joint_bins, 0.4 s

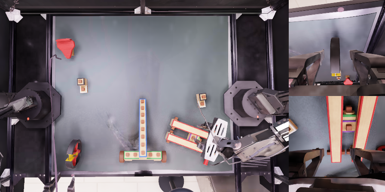R joints 38 -17 44 -15 55 -113, -119 -221 110, 6 25 -97, -93 36 3, 46. L joints -69 19 5 12 92 24, -291 305 105, 50 -5 -86, 12 99 1, 48. Camera 0 -1 846, 4 -1 -100, -1 -100 1

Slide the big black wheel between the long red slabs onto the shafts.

128 132 133 125 119 132 226 128 128 128 128 128 128 228
